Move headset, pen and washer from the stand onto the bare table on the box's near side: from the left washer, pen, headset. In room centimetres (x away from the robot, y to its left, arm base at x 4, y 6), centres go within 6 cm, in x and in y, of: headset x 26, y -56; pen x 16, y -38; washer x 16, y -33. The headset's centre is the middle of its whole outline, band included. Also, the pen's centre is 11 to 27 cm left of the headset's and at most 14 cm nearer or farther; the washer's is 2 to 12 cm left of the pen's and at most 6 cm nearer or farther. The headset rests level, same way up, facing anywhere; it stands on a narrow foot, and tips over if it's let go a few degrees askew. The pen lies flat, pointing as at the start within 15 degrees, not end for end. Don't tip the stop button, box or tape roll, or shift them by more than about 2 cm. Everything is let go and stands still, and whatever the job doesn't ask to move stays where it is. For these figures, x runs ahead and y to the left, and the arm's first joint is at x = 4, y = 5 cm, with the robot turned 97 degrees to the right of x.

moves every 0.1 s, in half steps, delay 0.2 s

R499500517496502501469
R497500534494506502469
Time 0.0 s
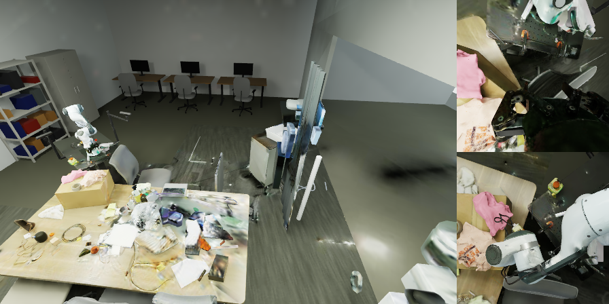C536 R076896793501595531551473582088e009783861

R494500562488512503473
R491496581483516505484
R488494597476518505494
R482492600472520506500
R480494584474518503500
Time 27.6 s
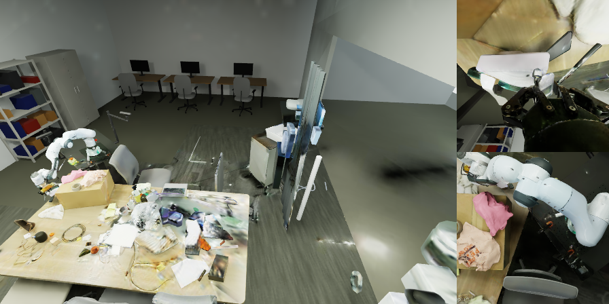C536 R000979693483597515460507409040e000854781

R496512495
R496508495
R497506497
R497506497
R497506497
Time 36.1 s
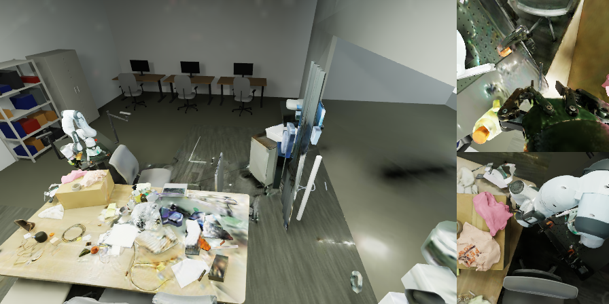C536 R016947782513597519527515405060e018786834

R504498513
R502498514
R502498514
R502498514
R502498514
R502498514
R502496514
R503494510
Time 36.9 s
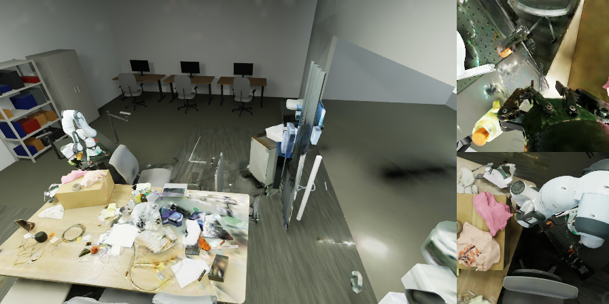C536 R017948783513598518527514405060e019786834

R502494506
R499494502
R498496501
R498496501
R498496501
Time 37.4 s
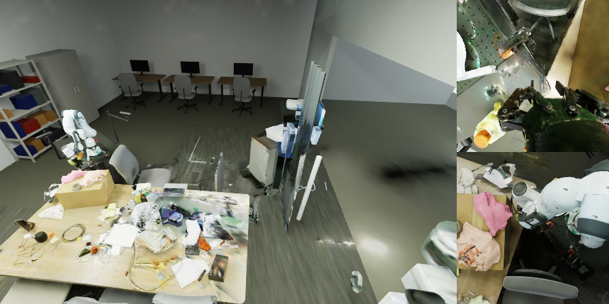C536 R017948784512598517527514405060e019786835

R498496501
R498496501
R498496501
R498496501
hold
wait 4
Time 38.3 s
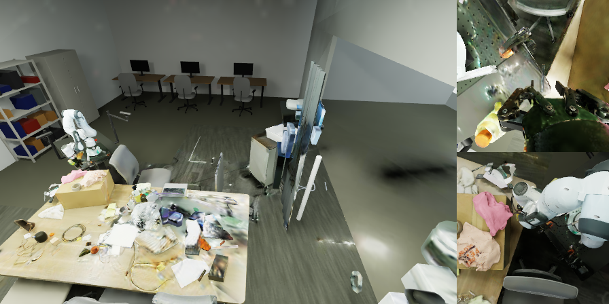C536 R017947784512598517526513404060e019785836

hold
R500506500500500500466
R498512501500500500466
R498518501500500500469
R496522501500500500480
R494528502502500499490
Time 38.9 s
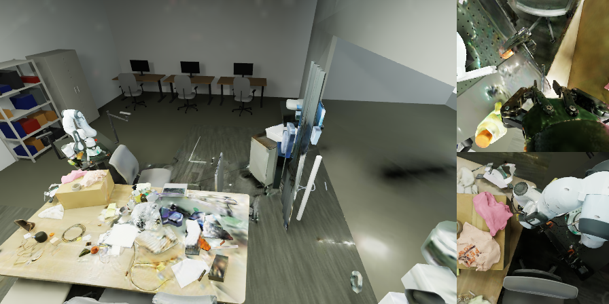C536 R017947784513598516525513404035e019786836

R494528502
R492530502
R492532500
R493528498
R493530498
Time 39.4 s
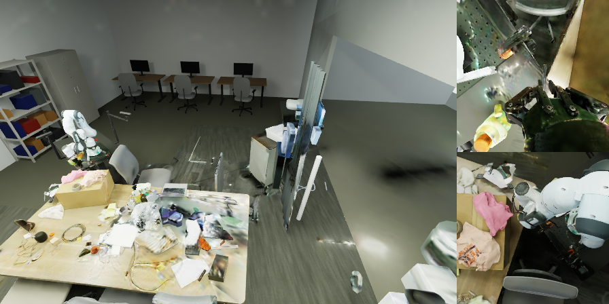C536 R016950785513598516525513404025e019786834

R495530495
R496532495
R498532492
R500528492
R501524489
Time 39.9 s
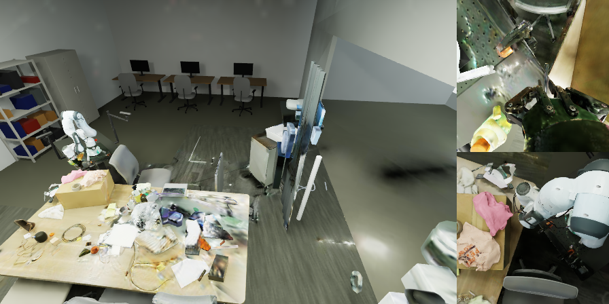C536 R015953786513598516524513404025e019787830

R501522487
R501520487
R501518487
R501518487
R501518487
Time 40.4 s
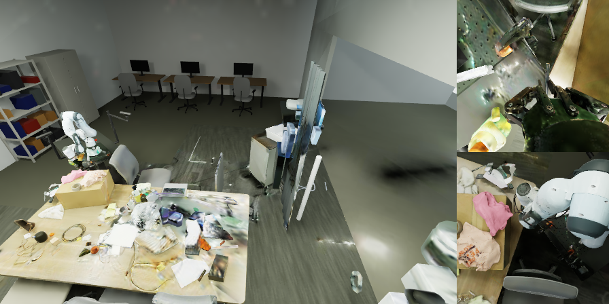C536 R015954787513598516524513404025e019788828

R501520487
R501520487
R501520487
R501520487
R501520487
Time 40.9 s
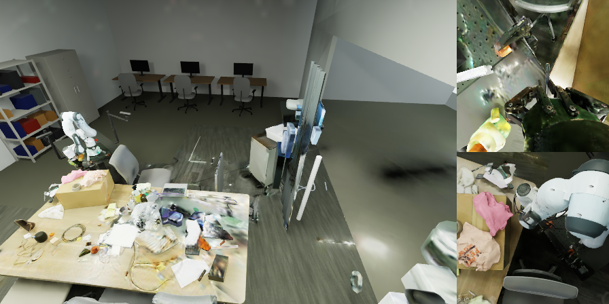C536 R016955787513598516525513404025e019789827

R501518487
R501518487
R499516488
R499516488
R499516488
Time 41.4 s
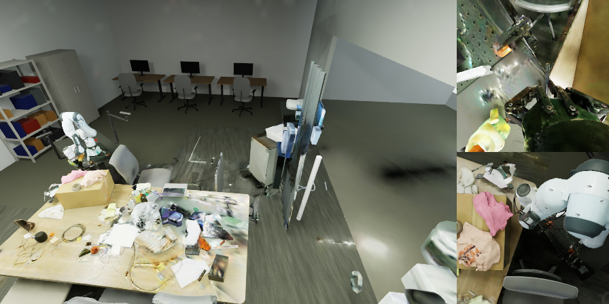C536 R016956786513598516525513404025e019789826

R499516488
R499516488
R499516490
R500500500500500500500
hold
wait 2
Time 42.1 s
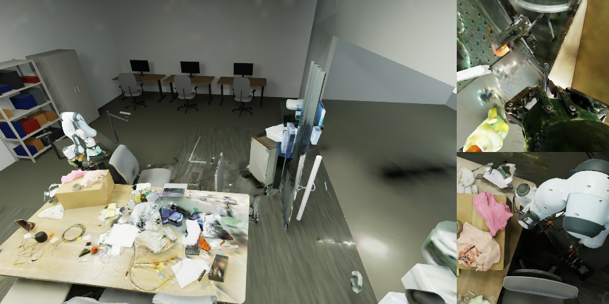C536 R016956786513598516525512404025e019789826

R501500502500500500474
R501500502500500500474
R501500502500500500478
R501500502500500500488
R501500502500500500491
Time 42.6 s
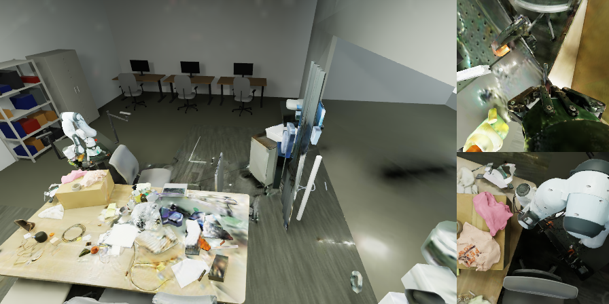C536 R016956786513598516525512404010e019789826

R501500502500500500491
R501500502500500500491
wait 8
R498484499
R495466495
R484446486
R474428480
R461432473496502493491
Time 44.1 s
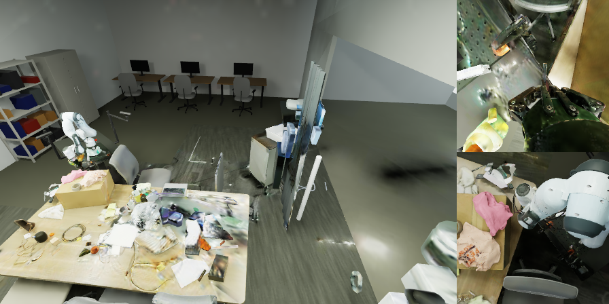C536 R015955785512598516526512404008e019789828

R451440466492504488491
R442460464491502484491
R437476461491502482491
R434488458492500479491
R433496454492500479491
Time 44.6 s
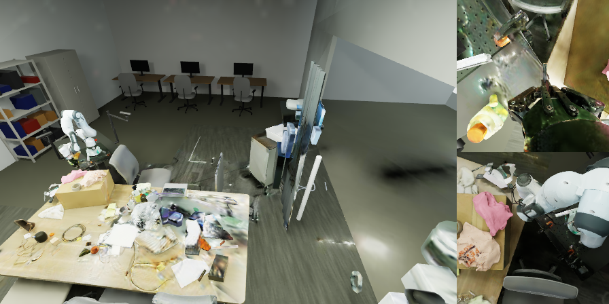C536 R007947780517598509526505403008e016786834

R428504450492500479491
R425510446490500480491
R420516443490498478491
R419520441489498476491
R419530441489498474491
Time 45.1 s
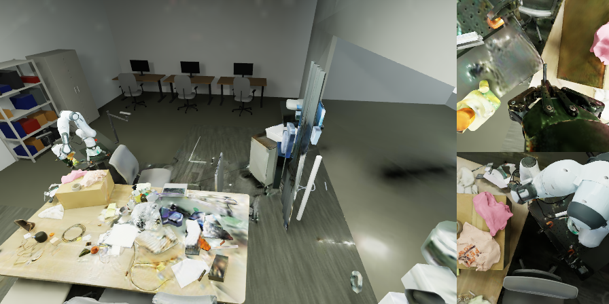C536 R000946773527596502525495403008e012788830

R419540441487498475491
R422556445491500484491
R427570448496502493491
R448562456501502498491
R464572460505502505491e485560423
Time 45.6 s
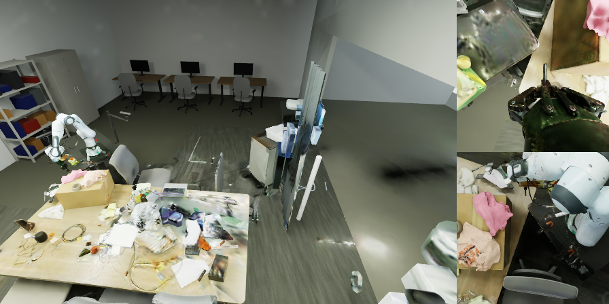C536 R000952765537593494524484404008e004795819

R469580463508504512491
R466592466509506518491
R467602472510506522491
R468608476510508522491
R471610477510508522491
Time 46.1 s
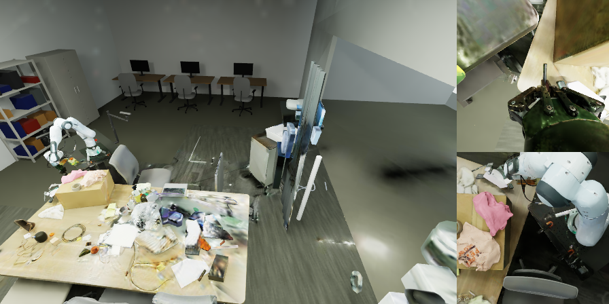C536 R000966761530595496523489403008e001806806

R477582477508508514491
R478582479508508512491
R477580477506510513491
R477580477506510513491
R484564480505508509491
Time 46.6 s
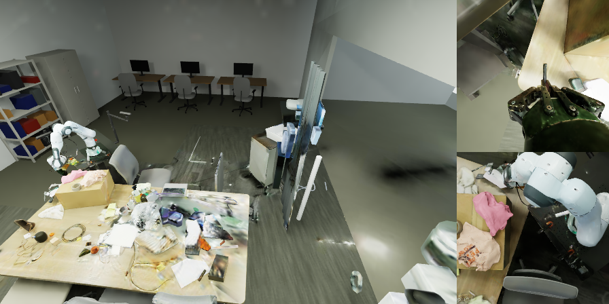C536 R000982760520598500521496402008e001817795

R488558480502506506491
R488550480501506504491
R488544480
R486538481
R487534483
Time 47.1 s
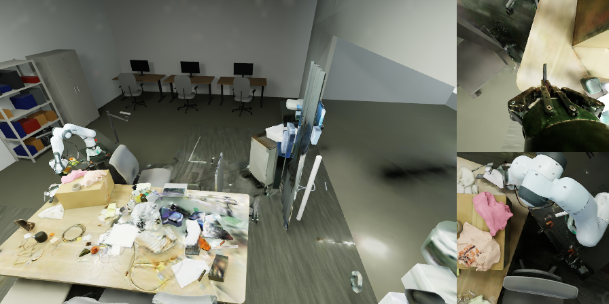C536 R000991760517599502520499402008e000825790

R489530482
R489528484
R489526484
R489526484
R489522484
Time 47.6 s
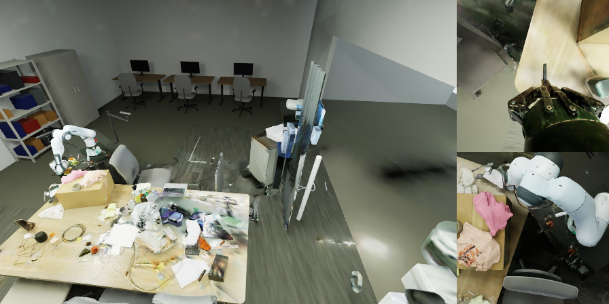C536 R000996760516599502519499402008e000830788

R489516484
R489510484
R491506484
R492504486
R492504488
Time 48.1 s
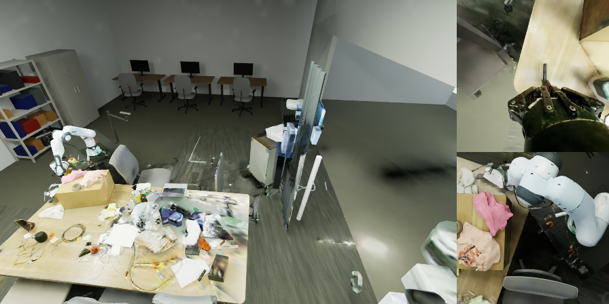C536 R000999759516599502518499402008e000832787

R494504493
R497504497
R499504498
hold
hold
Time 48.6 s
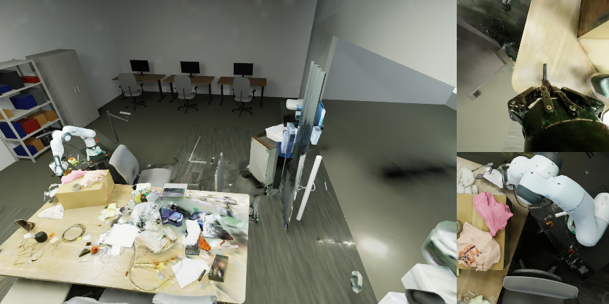C536 R000999758516599501518498402008e000833787

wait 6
R500504500
R500510500
R500514500
R500518500
R500522500
R498518499
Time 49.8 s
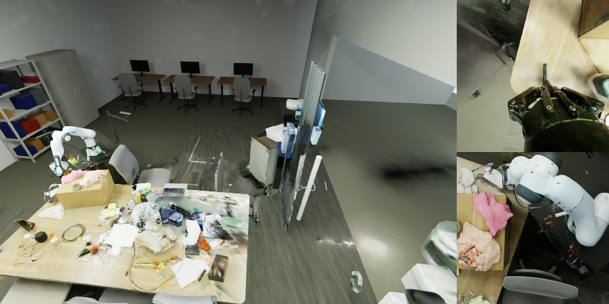C536 R000999758516599501518498402008e000834787

R498514499
R498510499
R499506498
R499506498
R499506498
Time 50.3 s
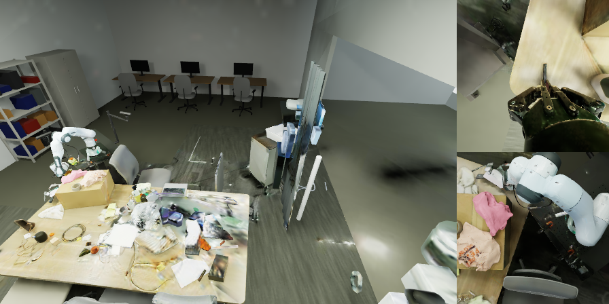C536 R000999758516599502518499402008e000836786

R499506498
R499506498
R499506498
R499508498
R499510498
R500500500
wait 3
R500500500500500500520
R500500500500500500520
R500500500500500500520
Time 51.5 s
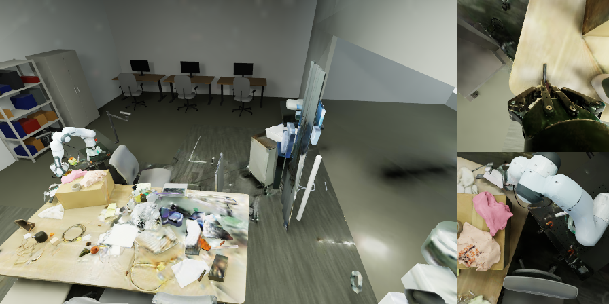C536 R000999758517599501518498402008e000837786

R500500500500500500510
hold
hold
hold
hold
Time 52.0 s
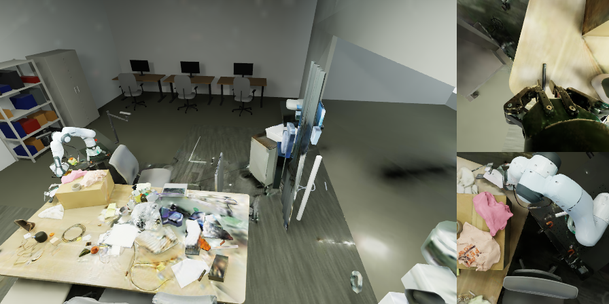C536 R000999758517599501518498402028e000836787

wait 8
R500482500
R500466500
R499436502
R499406502
R505370509502492499500
R513344515503486497500
R520326519505474496500
R525362524507482496500
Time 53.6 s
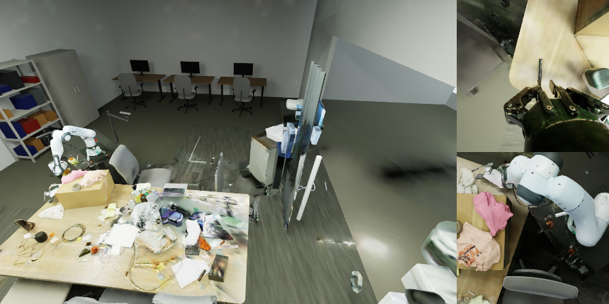C536 R000995755514599500521497402028e000830789

R528360527507476496500
R532364533510468497500
R531356535510460499500
R548356539510456499500
R564362544508454498500
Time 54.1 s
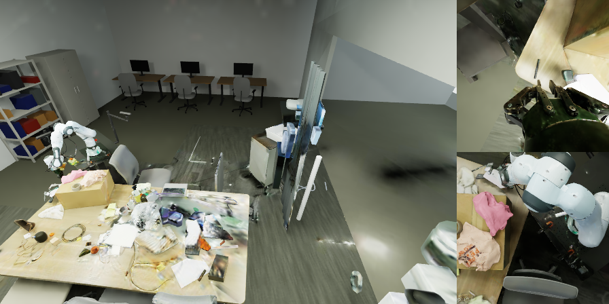C536 R000970754512599504543498410028e007811799

R585386553508456498500
R598408560508458498500
R592432562508466498500
R595450565506470498500
R595462567506472498500
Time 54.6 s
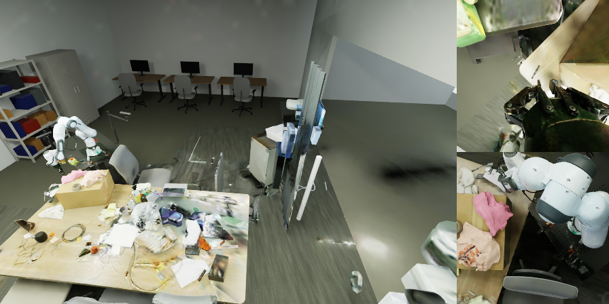C536 R000952757509599509568501427028e014798812

R597468566506472500500
R575472554504480501500
R577476551502480501500
R578480551501478502500
R588482554501474504500
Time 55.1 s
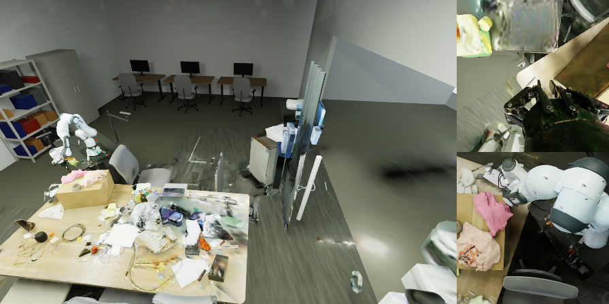C536 R000948764508599514580502440028e018792821

R573484546499482504500
R577484545499480502500
R580484548499478502500
R589484552501474502500
R572484544499482502500
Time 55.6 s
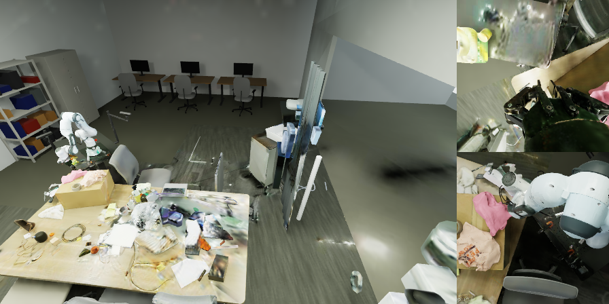C536 R005947769504599516589503454028e020789826

R574484544499480502500
R577484545499478502500
R587484551499474502500
R570486543499482502500
R571484547499480502500
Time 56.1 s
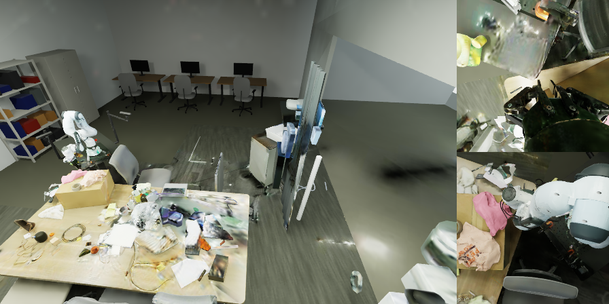C536 R017947774501599517595504468028e022787831

R572484550499478502500
R580484557499474502500
R563484549499480502500
R564482553499480502500
R563480555499478504500
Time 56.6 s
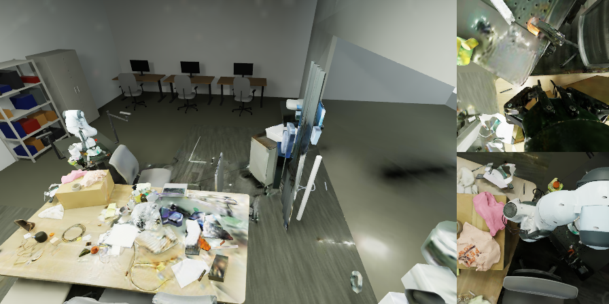C536 R033946781498598518599505486028e025786836

R569480560499474504500
R573478569497468505500
R575476575497464505500
R553476562497474505500
R549474563494470508500
